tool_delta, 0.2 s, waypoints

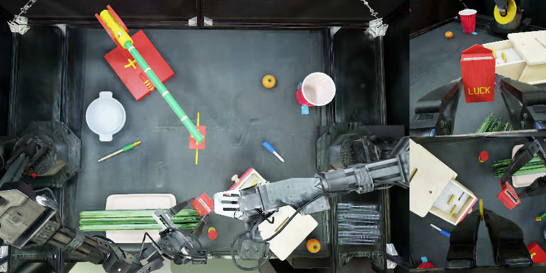R 96 776 -123, -13 96 -25, -99 -12 7, 3. L 2 859 -142, 73 30 61, 64 1 -77, 49. Camera 1005, 2 100 6, 100 -2 0

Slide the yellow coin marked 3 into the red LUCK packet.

R502513494500503480497 L500500500500500500456
